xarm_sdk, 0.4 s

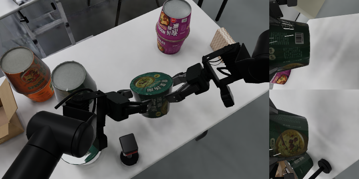R 470 -160 148, 27 74 -62, -67 60 43, 77. L 490 -66 146, 7 -88 -47, 85 30 -44, 78. Camera 234 87 781, 41 -21 -89, -46 -89 0
right.set_servo_cartesian([470.5, -159.8, 147.5, 145.1, 41.2, -156.7])
right.set_gripper_position(618)
left.set_servo_cartesian([489.5, -66.4, 146.2, -137.1, 49.8, 145.0])
left.set_gripper_position(625)

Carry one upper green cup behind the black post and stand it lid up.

right.set_servo_cartesian([464.9, -197.9, 130.9, 165.5, 39.4, -137.1])
right.set_gripper_position(587)
left.set_servo_cartesian([480.2, -121.6, 127.9, -162.1, 50.2, 118.9])
left.set_gripper_position(592)
